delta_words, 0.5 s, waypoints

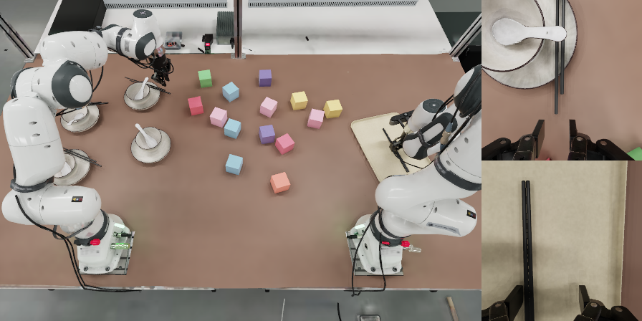R 744 1101 621, 21 98 6, 95 -22 23, 66. L -359 1008 939, 0 100 0, 36 0 93, 29. Camera 1119, 0 89 45, 100 0 0

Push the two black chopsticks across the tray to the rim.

R right 34 down 3 away 10 tipnear 1 ccw 1 open 1 L right 0 open 1
